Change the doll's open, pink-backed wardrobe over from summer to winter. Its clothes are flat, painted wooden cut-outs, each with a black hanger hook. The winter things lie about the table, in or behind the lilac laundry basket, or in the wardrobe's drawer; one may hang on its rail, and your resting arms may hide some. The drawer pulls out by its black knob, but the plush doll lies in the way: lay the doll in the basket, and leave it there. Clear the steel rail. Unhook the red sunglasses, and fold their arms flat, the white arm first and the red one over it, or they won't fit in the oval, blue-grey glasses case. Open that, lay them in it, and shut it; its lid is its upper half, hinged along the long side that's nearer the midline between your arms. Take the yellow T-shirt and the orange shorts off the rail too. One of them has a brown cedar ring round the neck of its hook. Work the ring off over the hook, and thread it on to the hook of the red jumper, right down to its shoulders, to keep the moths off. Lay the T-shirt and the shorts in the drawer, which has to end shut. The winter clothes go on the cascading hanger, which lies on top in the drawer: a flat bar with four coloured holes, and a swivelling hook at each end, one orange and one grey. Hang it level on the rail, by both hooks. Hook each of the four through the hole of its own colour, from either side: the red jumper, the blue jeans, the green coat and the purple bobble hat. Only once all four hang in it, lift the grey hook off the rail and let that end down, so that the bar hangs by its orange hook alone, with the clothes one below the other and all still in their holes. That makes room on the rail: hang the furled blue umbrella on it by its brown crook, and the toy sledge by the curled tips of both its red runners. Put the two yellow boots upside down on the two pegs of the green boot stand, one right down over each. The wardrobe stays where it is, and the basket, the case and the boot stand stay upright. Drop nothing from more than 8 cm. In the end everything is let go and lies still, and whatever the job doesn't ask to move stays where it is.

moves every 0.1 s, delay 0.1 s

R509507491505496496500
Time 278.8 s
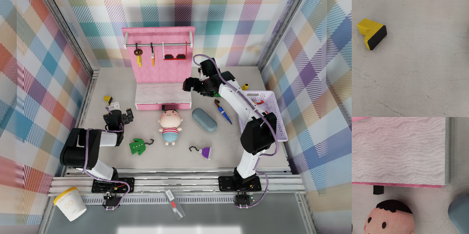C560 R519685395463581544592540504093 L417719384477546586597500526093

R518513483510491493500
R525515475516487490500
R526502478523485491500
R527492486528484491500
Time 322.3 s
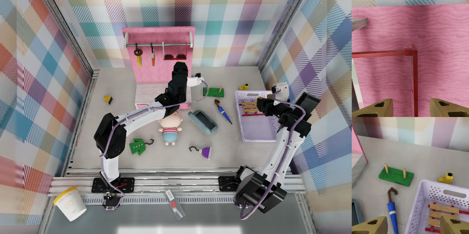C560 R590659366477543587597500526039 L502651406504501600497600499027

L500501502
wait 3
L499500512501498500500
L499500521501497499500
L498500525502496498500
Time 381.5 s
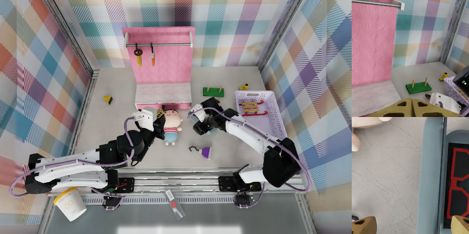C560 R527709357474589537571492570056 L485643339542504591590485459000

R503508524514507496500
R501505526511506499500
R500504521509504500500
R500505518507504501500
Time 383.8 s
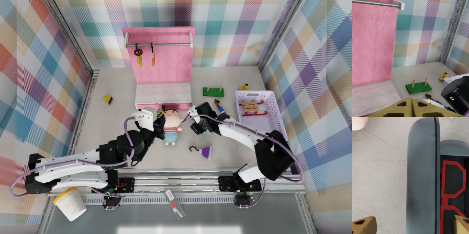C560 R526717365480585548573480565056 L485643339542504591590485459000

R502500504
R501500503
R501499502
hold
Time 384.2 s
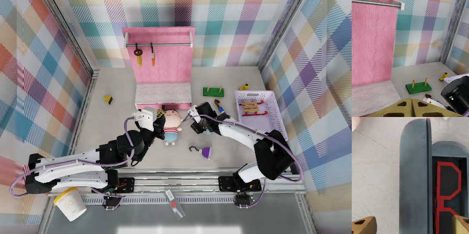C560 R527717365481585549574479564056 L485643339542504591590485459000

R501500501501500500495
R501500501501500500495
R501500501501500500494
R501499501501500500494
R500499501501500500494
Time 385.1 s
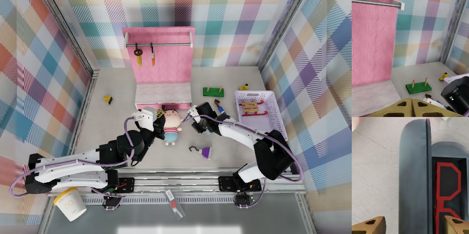C560 R527717366481585550574479564040 L485643339542504591590485459000

R501499501500500500494
R500499501500500500494
R500499501500500500494
R500499500500500500494
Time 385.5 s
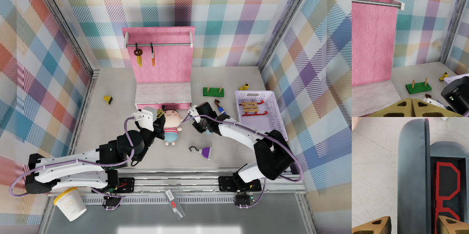C560 R527717366481585550574479564032 L485643339542504591590485459000

R500499500500500500494
R500499500500500500494
R500499500500500500494
R500499500500500500494
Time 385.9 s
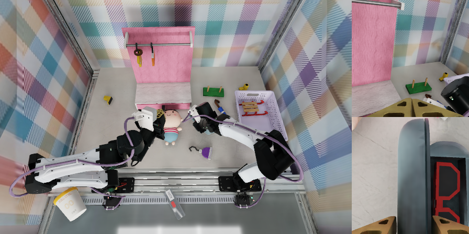C560 R527717366481585550574479564023 L485643339542504591590485459000

R500499500500500500494
R500499500500500500494
R500499500500500500494
R500499500500500500495
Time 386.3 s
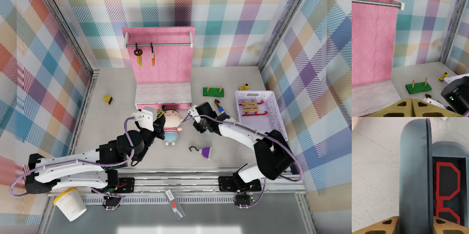C560 R527717366481585550574479564020 L485643339542504591590485459000

R500499500500500500507
hold
hold
hold
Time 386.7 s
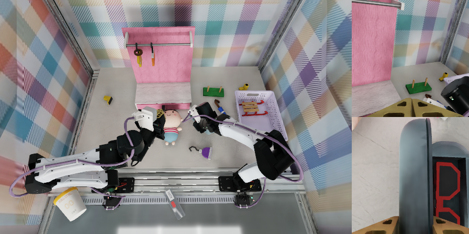C560 R527717366481585550574479564020 L485643339542504591590485459000

hold
R501497501498500502500
R502495502497500504500
R503493503494500507500
R502492503492499509500
R501492502489498512500
R498493501487496515500
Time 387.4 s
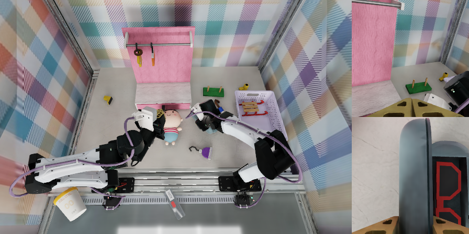C560 R530716368477586546577487562020 L485643339542504591590485459000

R497496500486495517500
R495499499485495518500
R494499498485494519500
R493498498484494519500
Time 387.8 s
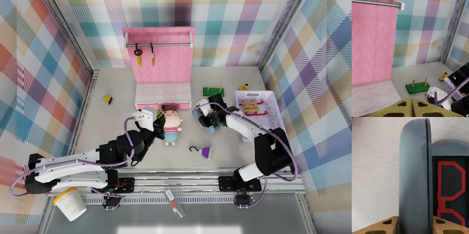C560 R533716370465586536579506561020 L485643339542504591590485459000

R493498497484494519500
R492498496484494520500
R493499494484494520500
R493499493483494520500
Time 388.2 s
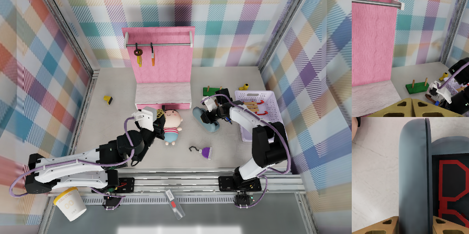C560 R534716372452584526576526559020 L485643339542504591590485459000

R493499493483494521500
R494499493483494521500
R493498491487494516500
R491497489491495511500
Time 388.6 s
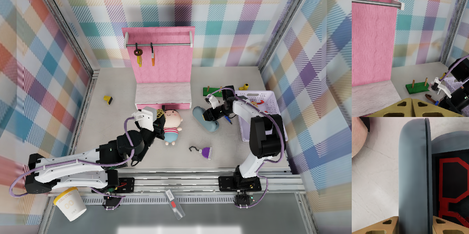C560 R535717374440578516571543556020 L485643339542504591590485459000

R490496488494495508500
R490496490495496507500
R491496490495496506500
R491496491495496506500
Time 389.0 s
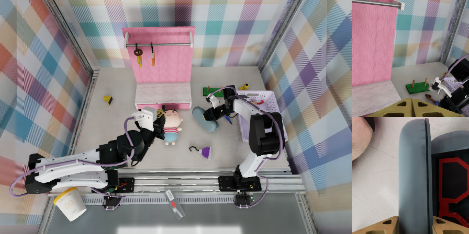C560 R535717374438577514569546556020 L485643339542504591590485459000

R491496491495496506500
R491496491495496506500
R491496491495497506500
R491496492495497506500
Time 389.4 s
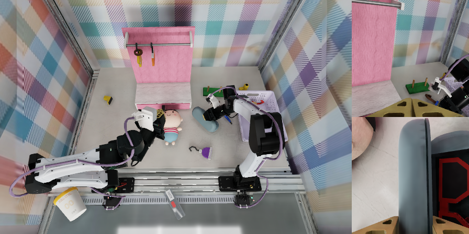C560 R535717373437577514569546556020 L485643339542504591590485459000

R491496492495497506500
R491496492495497506500
R491496492495497506500
R491496492495497506500
R492497493496497505500
R494497494497498504500
R496497496498499503500
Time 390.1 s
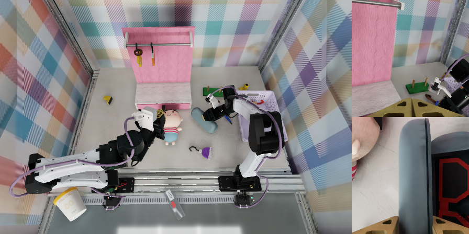C560 R533717372435575510566550556020 L485643339542504591590485459000

R498497498
R498498499
R498498499
R498498499
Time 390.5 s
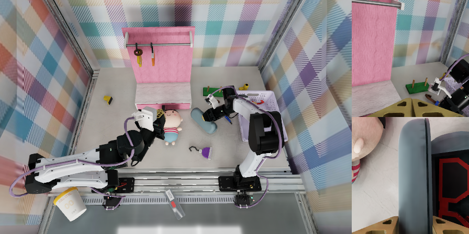C560 R533717371434574509565551555020 L485643339542504591590485459000

R498498499
R498498499
R498498499
R498498499
R498498500501499500537
R499498501501499500537
R500499501501500500521
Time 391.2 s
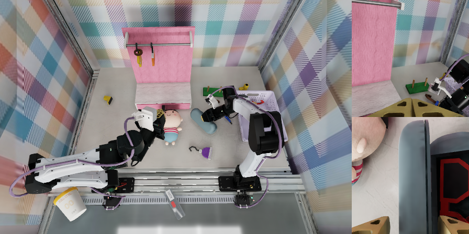C560 R533716371433574509565552555045 L485643339542504591590485459000

hold
hold
R502501501
R502501501
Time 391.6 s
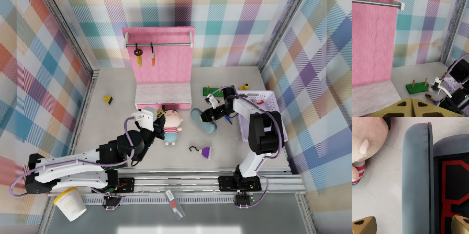C560 R532716371432573509564553556056 L485643339542504591590485459000

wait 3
R502500502506500492500
R504499503511500486500
R506497504516501481500
R507494504519501479500
R510495506521502478500
